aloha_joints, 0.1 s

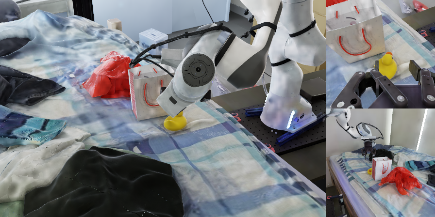R joints 16 16 13 -101 -33 79 -31, 484 95 126, -25 -70 -67, -91 40 -8, 61. Camera 921 942 735, -33 -76 -56, -92 40 1
[0.276, 0.286, 0.231, -1.758, -0.573, 1.382, -0.542, 0.70]

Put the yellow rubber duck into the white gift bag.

[0.294, 0.332, 0.238, -1.775, -0.636, 1.378, -0.590, 0.70]
